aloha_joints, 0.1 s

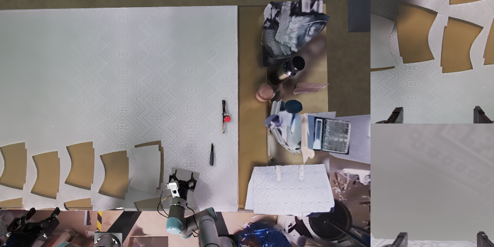R joints 114 -56 144 -217 -113 26, 433 -106 7, 70 -13 -70, 18 98 0, 88. L joints 72 -126 112 -103 -82 -16, 379 389 424, 48 0 -88, -2 100 -1, 88. Camera 672 -148 1150, 3 3 -100, 0 -100 -3
[1.258, -2.191, 1.950, -1.802, -1.424, -0.287, 1.00, 1.988, -0.973, 2.507, -3.793, -1.975, 0.461, 1.00]

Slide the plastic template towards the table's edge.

[1.258, -2.191, 1.950, -1.802, -1.424, -0.287, 1.00, 2.012, -0.977, 2.529, -3.799, -1.990, 0.484, 1.00]
